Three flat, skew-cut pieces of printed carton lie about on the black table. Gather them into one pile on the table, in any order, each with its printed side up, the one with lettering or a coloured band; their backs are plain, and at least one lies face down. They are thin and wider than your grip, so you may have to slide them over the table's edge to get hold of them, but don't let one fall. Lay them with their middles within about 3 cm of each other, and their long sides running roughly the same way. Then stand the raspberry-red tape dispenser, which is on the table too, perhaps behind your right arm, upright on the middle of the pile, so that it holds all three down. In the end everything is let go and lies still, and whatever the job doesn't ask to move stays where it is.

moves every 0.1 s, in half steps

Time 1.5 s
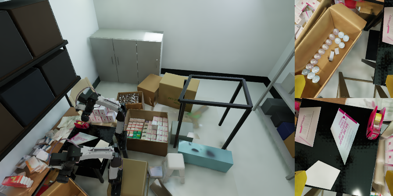C542 R369745460452588498497501600094 L373745347453588501499498600094

R496530498500500494491
R494560498501500486491
R492580497501500482500
R492556497501500488500
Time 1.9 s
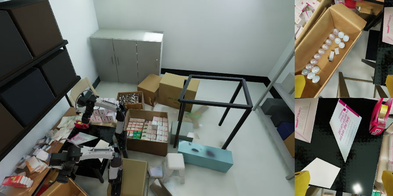C542 R369755460459591497497502600086 L373745347453588501499498600094

R492556497501500488500
R488564497501500488500
R488580495501500482500
R492560495501500486500
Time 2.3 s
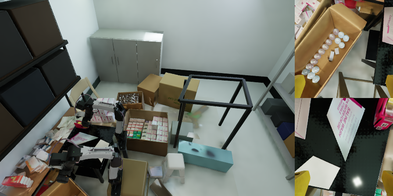C542 R367766459467594497497502600086 L373745347453588501499498600094

R492558495501500486500
R490562497503500488500
R490580497503500482500
R494562496501500484500
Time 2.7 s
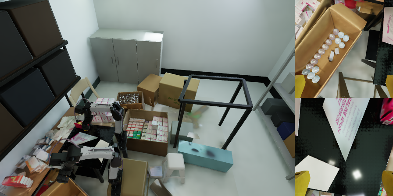C542 R366778459476597497497502600086 L373745347453588501499498600094

R492560497501500486500
R488564495501500488500
R490580495503498482500
R496562494501498484500
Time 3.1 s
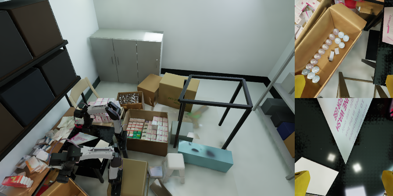C542 R365789459485599497497502600086 L373745347453588501499498600094

R494560496503500486500
R488564495503500488500
R490582495503500482500
R496564494501500484500
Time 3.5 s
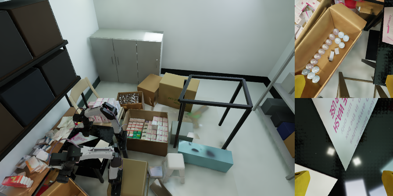C542 R363801458494600498497502600086 L373745347453588501499498600094

R496562496501500486500
R490562495501500488500
R492572495503498484500
R496564494503498484500
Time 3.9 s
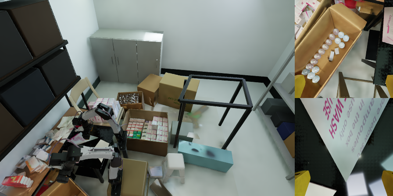C542 R362811458502600498497502600086 L373745347453588501499498600094

R498552496501498492500
R496542496
R500536496
R502524496
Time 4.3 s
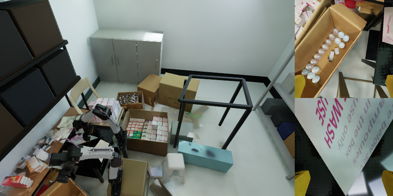C542 R362818458503600498497502600086 L373745347453588501499498600094

R502522496
R500520496
R502522496
R504522496
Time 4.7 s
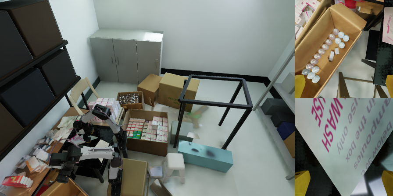C542 R362821458503600498497502600086 L373745347453588501499498600094

R500522496
R500522496
R502520496
R502514496
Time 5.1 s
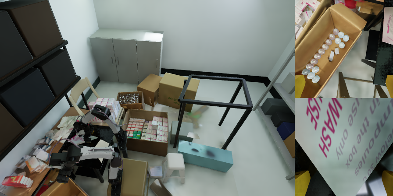C542 R362823458503600498497502600086 L373745347453588501499498600094

R502510496
R502510496
R502508496
R502508496
R502510496
R502508496
R502508496
R502508496
R502508496
R502508496
R502508496
R502508496
R502508496500500498494
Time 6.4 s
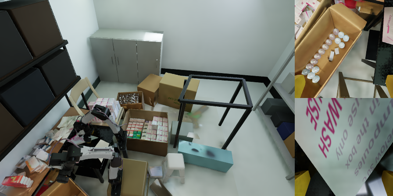C542 R362823458503600498496502600084 L373745347453588501499498600094

R502508496500500498494
R502508498500500498488
R504508498500500496488
R504508498500500496488
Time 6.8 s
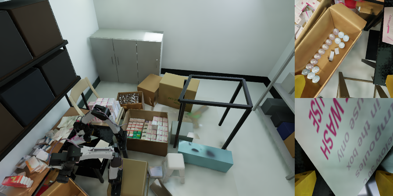C542 R362823458502600498496502600069 L373745347453588501499498600094

R506508500500500496488
R506508500500500496488
R506508500500500496488
R506508500500500496494
